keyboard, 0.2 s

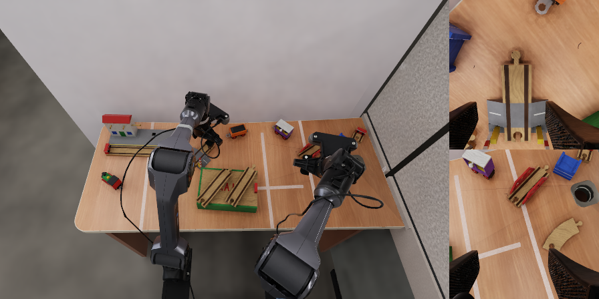R 280 721 360, 10 89 45, 98 -1 -22, 67. L -74 847 534, 0 100 3, 78 2 -63, 65. Camera 921, 0 86 50, 100 0 0

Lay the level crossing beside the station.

R> a1 r1 x1 L> d1 f22 s2 k1
